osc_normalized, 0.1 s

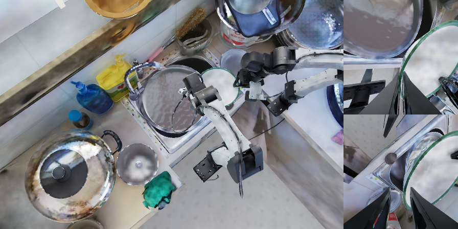R 177 -35 165, 19 31 -93, 53 77 37, 40. L 214 127 162, 9 -35 -93, 21 -91 36, 8. Camera 47 451 1167, 21 -17 -96, -63 -77 0

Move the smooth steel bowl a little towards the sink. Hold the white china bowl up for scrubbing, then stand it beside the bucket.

[0.006, 0.013, -0.016, 0.007, -0.012, -0.001, 0.20, 0.000, 0.000, 0.000, 0.000, 0.000, 0.000, 1.00]
